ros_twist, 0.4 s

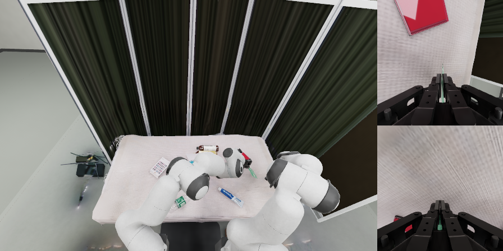R 427 -532 90, 27 37 -89, -85 53 -4, 1. L 500 -390 119, 17 -62 -76, 20 -74 65, 4. Camera -111 48 1163, 70 2 -72, 4 -100 2

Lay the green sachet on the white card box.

right_twist: {linear: {x: -0.008, y: -0.016, z: 0.024}, angular: {x: 0.01, y: -0.01, z: 0.00}}
right_gripper: {position: 0.000}
left_twist: {linear: {x: 0.000, y: 0.000, z: -0.001}, angular: {x: 0.00, y: 0.00, z: 0.00}}
left_gripper: {position: 0.000}
